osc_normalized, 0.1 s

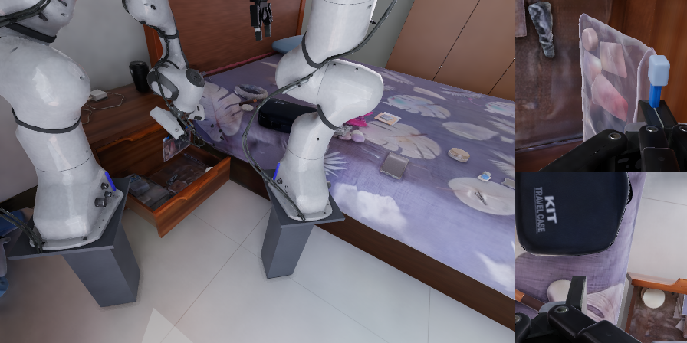R 431 -256 707, -15 -21 -97, -82 57 0, 88. L 418 113 304, 35 34 -87, 55 68 48, 4. Camera -524 7 895, 73 -24 -64, -22 -97 12

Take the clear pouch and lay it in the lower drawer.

[-0.010, -0.006, 0.003, -0.008, -0.007, 0.000, -0.99, 0.000, 0.000, 0.000, 0.000, 0.000, 0.000, 1.00]
